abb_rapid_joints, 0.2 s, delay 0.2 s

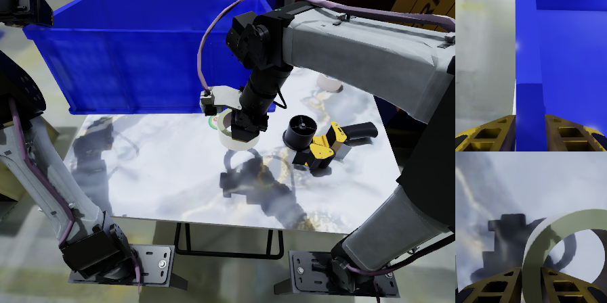R joints 33 97 81 -66 -16 -55, 254 -6 152, -4 31 -95, 100 -1 -5, 13. L joints 30 125 147 -84 16 22, 444 435 285, 53 -2 -85, 6 -100 6, 21. Camera -61 -1 562, 54 3 -84, 4 -100 -1
T_ROB_R: MoveAbsJ [33.4,96.7,81.3,-66.5,-16.4,-54.5], vmax, fine, tool0;
T_ROB_R: g_MoveTo 13.4;
T_ROB_L: MoveAbsJ [30.1,125.0,146.8,-83.6,16.4,21.7], vmax, fine, tool0;
T_ROB_L: g_MoveTo 20.6;

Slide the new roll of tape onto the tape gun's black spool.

T_ROB_R: MoveAbsJ [22.9,89.5,77.1,-70.5,-17.3,-68.5], vmax, fine, tool0;
T_ROB_R: g_MoveTo 0.0;
T_ROB_L: g_MoveTo 0.0;
